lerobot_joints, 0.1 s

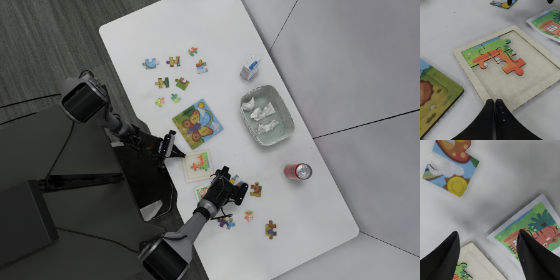R joints 24 106 -59 -2 50 71, 288 -187 44, -1 -2 -100, -72 -69 2, 54. L joints -66 118 -31 -28 -46 7, 204 -26 15, 58 -57 -59, -70 -71 -1, 0. Camera 275 -124 1032, 5 10 -99, 91 -40 1
{"right_j1.pos": 23.6, "right_j2.pos": 105.6, "right_j3.pos": -59.0, "right_j4.pos": -2.0, "right_j5.pos": 49.7, "right_j6.pos": 70.7, "right_grip.pos": 54, "left_j1.pos": -65.6, "left_j2.pos": 117.5, "left_j3.pos": -31.4, "left_j4.pos": -28.3, "left_j5.pos": -46.3, "left_j6.pos": 6.7, "left_grip.pos": 0}

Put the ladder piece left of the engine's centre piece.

{"right_j1.pos": 8.7, "right_j2.pos": 106.6, "right_j3.pos": -60.4, "right_j4.pos": -2.2, "right_j5.pos": 50.2, "right_j6.pos": 46.5, "right_grip.pos": 55, "left_j1.pos": -65.6, "left_j2.pos": 117.5, "left_j3.pos": -31.4, "left_j4.pos": -28.3, "left_j5.pos": -46.3, "left_j6.pos": 6.7, "left_grip.pos": 0}
